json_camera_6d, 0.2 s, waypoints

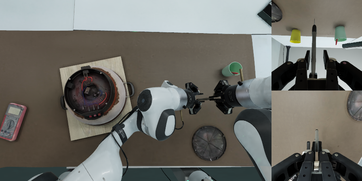R 328 33 625, -11 12 99, 7 99 -11, 8. L 298 34 673, 79 1 61, -9 -99 13, 32. Camera 879, 2 -12 -99
{"right": {"position": [0.328, 0.033, 0.625], "rotation": [0.991, -0.056, 0.122, 0.069, 0.991, -0.111], "gripper": 0.008}, "left": {"position": [0.298, 0.034, 0.673], "rotation": [-0.604, 0.157, 0.781, -0.091, -0.988, 0.129], "gripper": 0.032}}

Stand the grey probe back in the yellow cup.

{"right": {"position": [0.380, 0.063, 0.626], "rotation": [0.997, -0.003, 0.077, 0.010, 0.996, -0.088], "gripper": 0.000}, "left": {"position": [0.254, 0.039, 0.627], "rotation": [-0.612, 0.143, 0.778, -0.080, -0.990, 0.119], "gripper": 0.032}}
